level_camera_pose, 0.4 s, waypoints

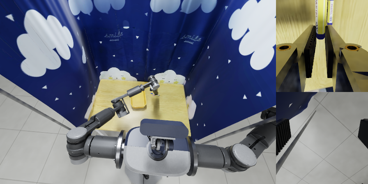R 594 747 370, -3 100 -2, 81 4 59, 74. L 196 1049 641, 28 95 16, 8 -19 98, 10. Camera 1154, 0 85 53, 100 0 0
R649687342497600498581504559074 L549762410528595516508481598010

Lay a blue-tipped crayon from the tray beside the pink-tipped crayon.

R648687342 L555770409528594518508479597000
